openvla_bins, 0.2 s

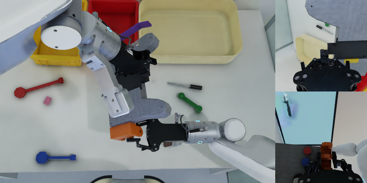R -13 105 670, -99 0 -15, 4 95 -30, 24. L 17 -46 620, 52 28 80, -84 31 44, 0. Camera 857, 3 -37 -93

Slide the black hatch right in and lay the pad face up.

130 112 112 82 133 126 0 101 130 129 112 120 92 0
